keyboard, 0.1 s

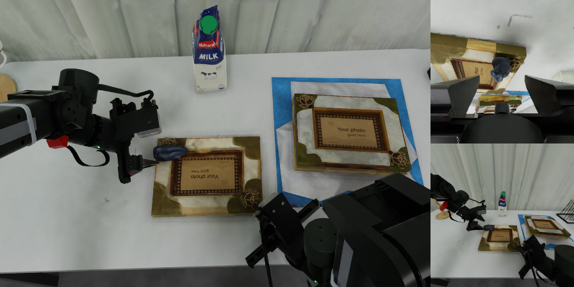R 72 672 183, -55 46 70, -78 1 -62, 0. L -141 626 298, 58 80 15, -20 -3 98, 68. Camera 702, -2 90 44, 100 2 0

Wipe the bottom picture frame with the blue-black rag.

L> d1 r1
